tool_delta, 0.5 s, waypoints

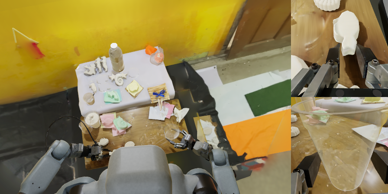R 145 1235 326, -83 26 50, 52 1 86, 69. L -213 1270 220, 76 64 5, 6 0 -100, 23. Camera 1285, 0 91 42, 100 0 0

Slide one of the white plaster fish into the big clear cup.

R575506541476493466459 L592465484512482482477
